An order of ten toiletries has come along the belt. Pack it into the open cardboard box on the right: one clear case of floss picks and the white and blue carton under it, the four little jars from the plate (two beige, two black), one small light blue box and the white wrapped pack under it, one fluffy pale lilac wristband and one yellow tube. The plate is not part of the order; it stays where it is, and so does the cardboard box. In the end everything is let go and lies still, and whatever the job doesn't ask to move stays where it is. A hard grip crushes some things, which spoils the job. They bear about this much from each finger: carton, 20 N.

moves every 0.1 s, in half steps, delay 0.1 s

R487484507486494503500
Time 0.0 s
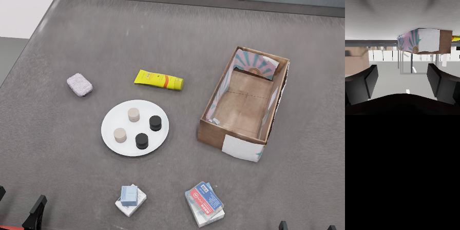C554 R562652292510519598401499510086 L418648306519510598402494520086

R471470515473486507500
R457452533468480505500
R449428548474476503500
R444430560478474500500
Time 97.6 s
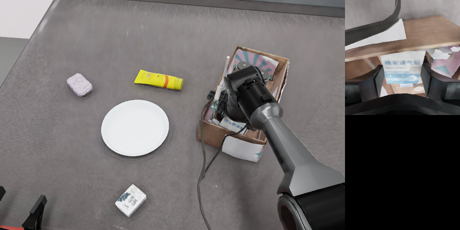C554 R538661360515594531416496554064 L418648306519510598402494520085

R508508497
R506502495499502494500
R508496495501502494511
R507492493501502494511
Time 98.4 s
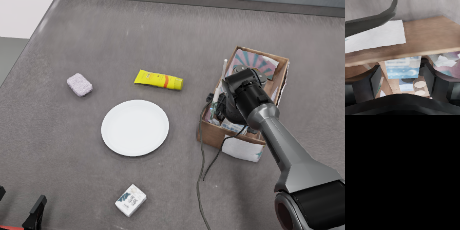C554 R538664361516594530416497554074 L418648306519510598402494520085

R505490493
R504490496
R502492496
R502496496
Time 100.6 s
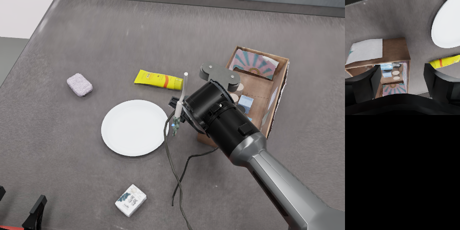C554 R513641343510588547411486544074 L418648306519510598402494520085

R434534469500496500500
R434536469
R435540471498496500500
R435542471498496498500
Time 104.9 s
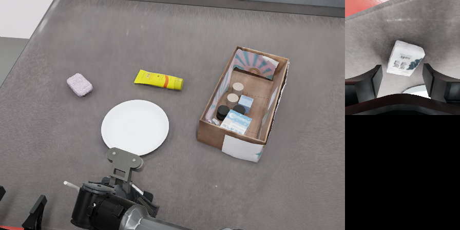C554 R472675314515589542406499535068 L418648306519510598402494520085

R504502498498502500491
R504502498498502500491
R502502498498500500491
R502502498498500500491
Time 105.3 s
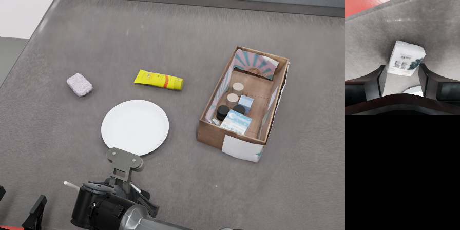C554 R471675314515589542406499535054 L418648306519510598402494520085

R502502498498500500491
R504502500498500500491
R504502500498500500491
R502502500500500500491
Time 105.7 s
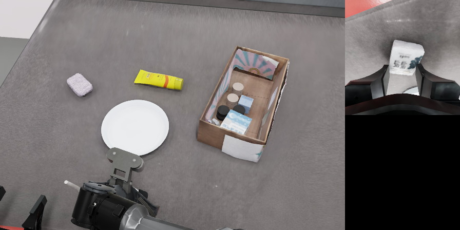C554 R471675314515590542407499535046 L418648306519510598402494520085

R502500500500500500495
R502500500500500500495
R502474500504500504495
R502450500509500509506
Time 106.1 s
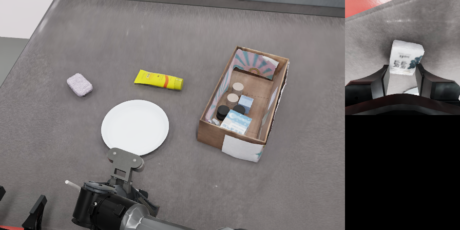C554 R472675314514590541406498535045 L418648306519510598402494520085

R509414505514502517500
R513386513520502522500
R527374529522504522500
R543374542522504520500
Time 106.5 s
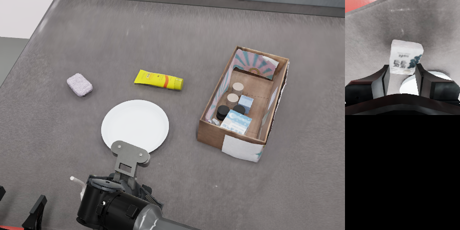C554 R473663314507588546407489535044 L418648306519510598402494520085

R558386554522504514500
R569394559521504508500
R564410558519502504506
R560422554516502502500
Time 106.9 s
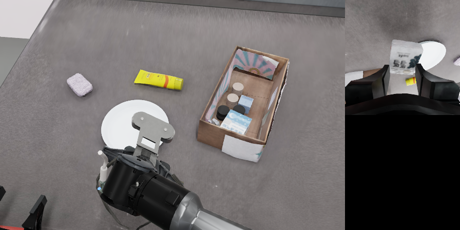C554 R483645322501584554410477537044 L418648306519510598402494520085

R536450538512500501500
R513468525508500501500
R497480514506498501500
R493484513506498501500
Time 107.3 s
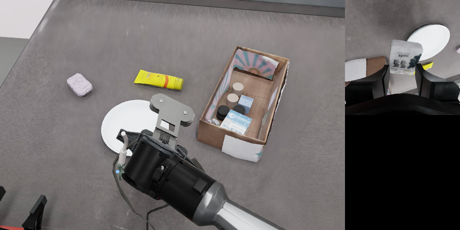C554 R489639326502582557410476537044 L418648306519510598402494520085

R491486513506498501500
R491486513506498501500
R493490511
R495496509
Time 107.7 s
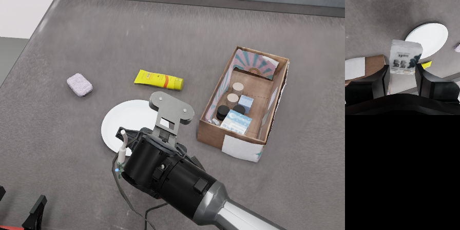C554 R489637327501581558410475536044 L418648306519510598402494520085

R496500504
R494500505
R494502503
R496502502
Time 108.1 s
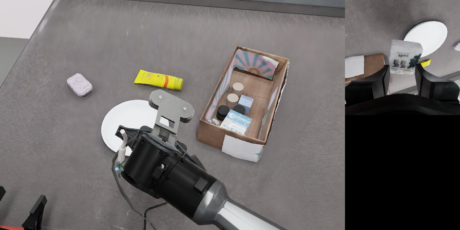C554 R489636327501581559410475536044 L418648306519510598402494520085

R496502500
hold
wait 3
R520494514
R537488528500502498500
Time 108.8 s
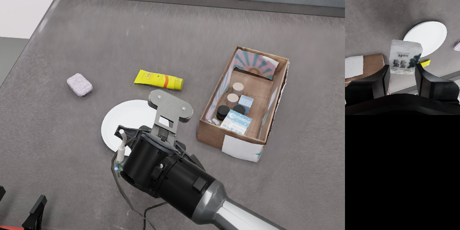C554 R489636328501581559410475536043 L418648306519510598402494520085

R555484542
R563478548496504498500
R562474550
R560472552498502502500
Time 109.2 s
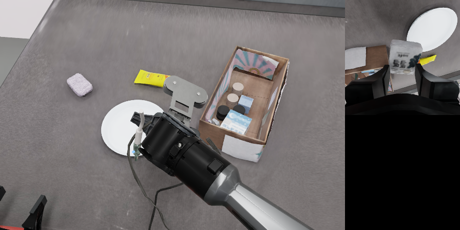C554 R497634336504581559410477537043 L418648306519510598402494520085

R560480552498504500500
R558484552
R558486552
R558486550498502500500
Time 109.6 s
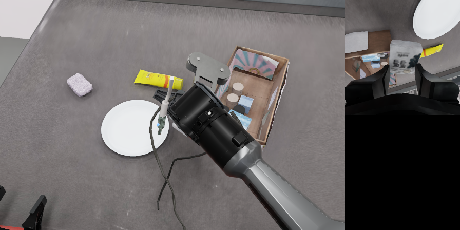C554 R508630346505580559411477539043 L418648306519510598402494520085

R560486550
R559486548498502500500
R561490546
R563492544498502502500
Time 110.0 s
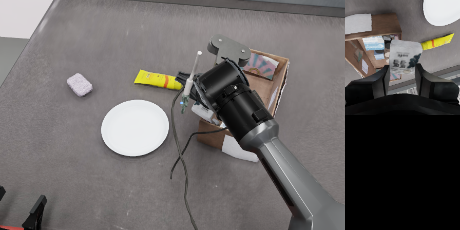C554 R519629355508581559411479540043 L418648306519510598402494520085

R565500539496502502500
R564504537496502500500
R559520528492502501506
R556532520490504499500
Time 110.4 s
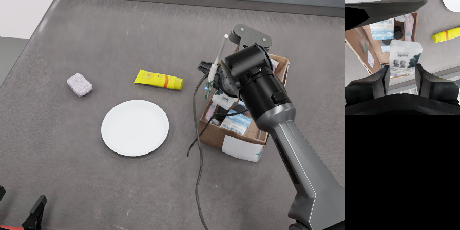C554 R531631363511582556411483543043 L418648306519510598402494520085

R543548509486506499500
R532558503486508499500
R520568496484510498500
R513576493484510498500
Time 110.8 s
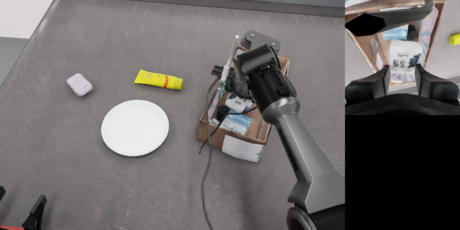C554 R539640366516586549412490547043 L418648306519510598402494520085

R505550493490508499500
R502542496492508501500
R498536498496508502500
R496536496496508502500
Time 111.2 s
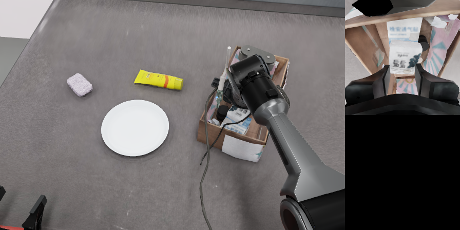C554 R542650365522588541414497551043 L418648306519510598402494520085

R493528495496506502500
R491522495
R489518495
R489514495
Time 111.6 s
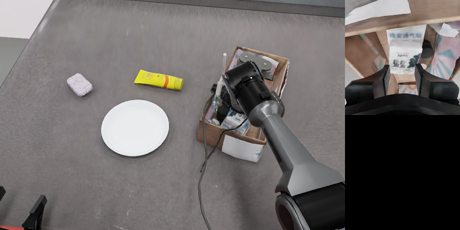C554 R542657365524589539415500553043 L418648306519510598402494520085

R491514495
R491512493
R491510493
R491510493500502504500
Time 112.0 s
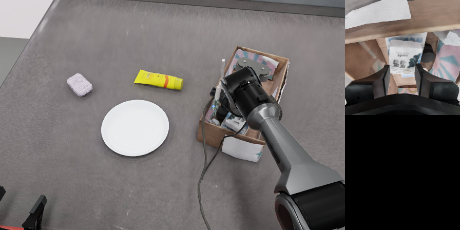C554 R542660365524589539415500553043 L418648306519510598402494520085

R491506495
R491502493500502504515
R491500493500502504515
R491498491498502504508
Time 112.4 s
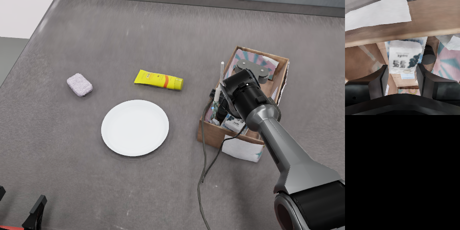C554 R542661365524589539415500553053 L418648306519510598402494520085

R491496491
R493494493
R493492493
R493492493
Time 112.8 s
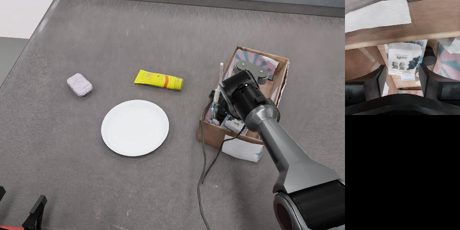C554 R542662365524589538415500553057 L418648306519510598402494520085

R493494493
R495494492
R499492494
R502494496
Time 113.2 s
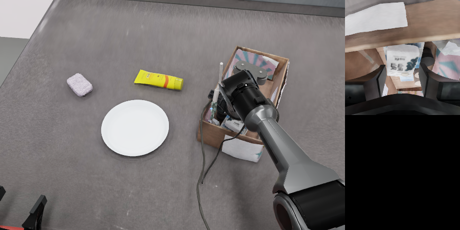C554 R541662365523589538415499553057 L418648306519510598402494520085

R502498498
hold
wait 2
R502474498 L511480511486504501500
R502450498 L521462524472510503500
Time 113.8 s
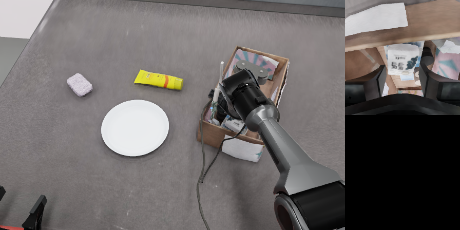C554 R541661364523590538416499554057 L418648307519511597402494520085

R502422500510500501500 L526444535472510503500
R502408502518500502500 L529428541480510502500
R500404502522500502500 L529432545484510502500
R500404504524500501500 L531442549482510502500
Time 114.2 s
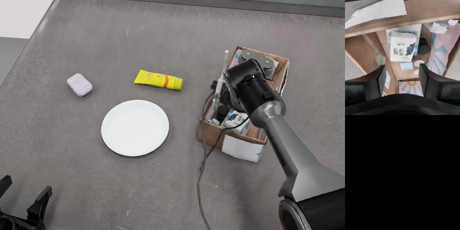C554 R541650364522588542416495554057 L421646311523530593403495526085

R499404506524500501500 L534448555478510502500
R499418508522498502500 L529452549480508502500
R490440521520498500500 L532456557476506503500
R481460534518498500500 L537460564472506503500
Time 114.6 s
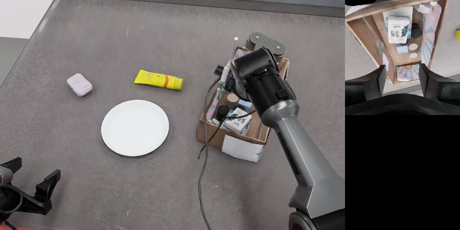C554 R541637364520584551417487554057 L426643319526545585405496531085

R481504534506498499500 L538464572470504505500
R483546530496498496500 L536466577473504507500
R488550523491498495500 L534468577474502505500
R494534519 L532470575478502504500
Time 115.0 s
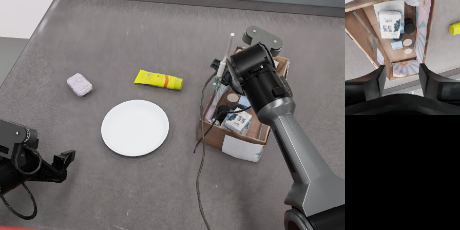C554 R538636367520582553416486553057 L431644331525564572406499533085

R496512515 L534466575482502504490
R497500512 L534464573486502503490
R497498512 L534462573490502503485
R497500512 L534458571494500503489
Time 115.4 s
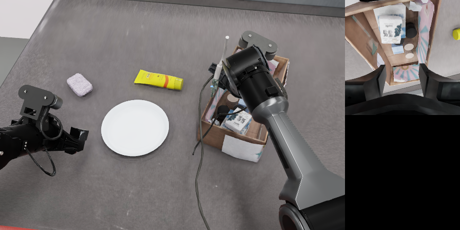C554 R538639367521584551417488554057 L437646344523576561406500534073

R497500512 L533454569498500502485
R497502508 L533450569500500500489
R499500506 L533444569504500500485
R498498504 L535440567506500499490
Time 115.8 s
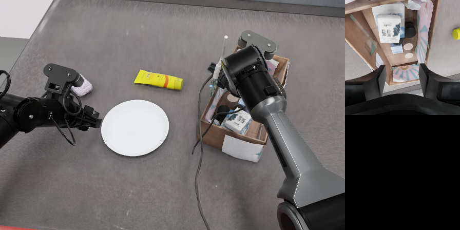C554 R538640368521583551416488554057 L442649358521580556406500534053

R500498504 L537438564510502497485
R500498504 L537434562512502497489
L537430562514502497485
L539424562515502494489
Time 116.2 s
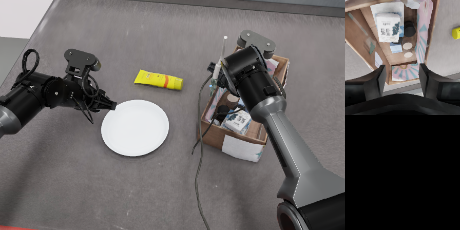C554 R538639369521583552416488553057 L449651371520582554406500535033

L541420560517502494485
L540418558517502494490
L542418556519502494489
L540416556521502492493
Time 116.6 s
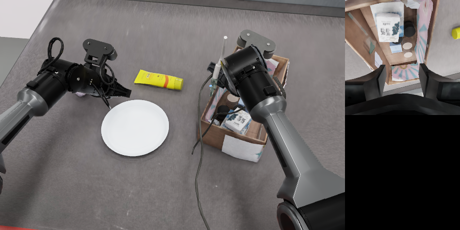C554 R538639369521583552416488553057 L456655383521581555407500537015

L540420554521502492500
L540422550519502492500
L527410529519500492500
L524410518517500494500
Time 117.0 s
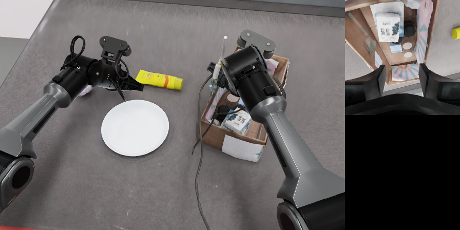C554 R538639369521583552416488553057 L463662394523580556407500538010

L520408516517500494500
L520406518517502494500
L513398509517500492500
L509394505517500492500
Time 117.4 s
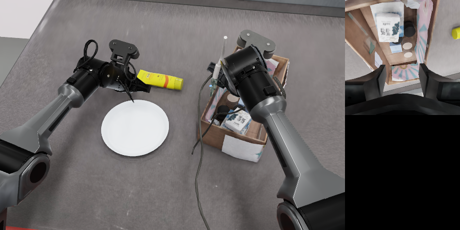C554 R538639369521583552416488553057 L466668397522581555408499538010

L508390503517500492500
L511386505517500492500
L511384505517500492500
L508382503517500492500
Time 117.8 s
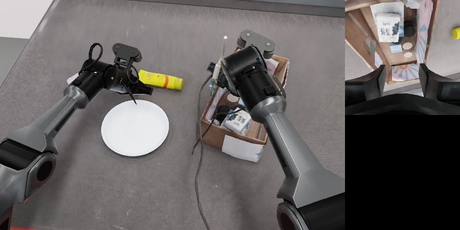C554 R538639369521583552416488553057 L467672399522582553408499539010

L508382501517500492500
L508382501517500492500
L508380501519500492500
L506374501519500492500
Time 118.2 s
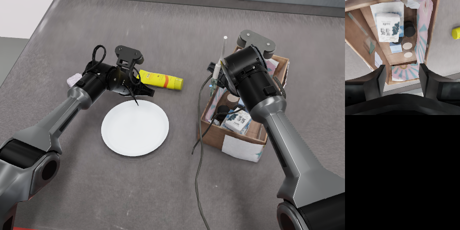C554 R538639369521583552416488553057 L468675399522582552408499539010

L506368501519500492500
L504364502519500492500
L504364500519500492500
L502362498519500492500
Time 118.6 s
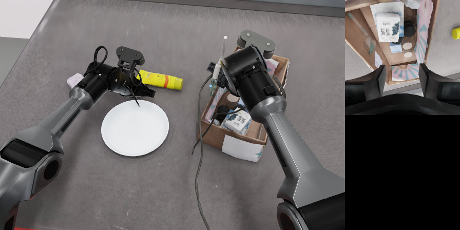C554 R538639369521583552416488553057 L468676400522582552408499539010

L502364498519500492500
L502372500519500492500
L502392500517500492500
L500424500512500495500
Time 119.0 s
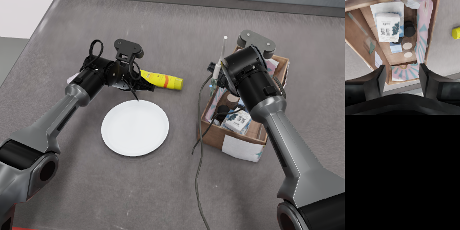C554 R538639369521583552416488553057 L469666400523580556408499539010

L498458498508500497500
L498484498
hold
L500504502
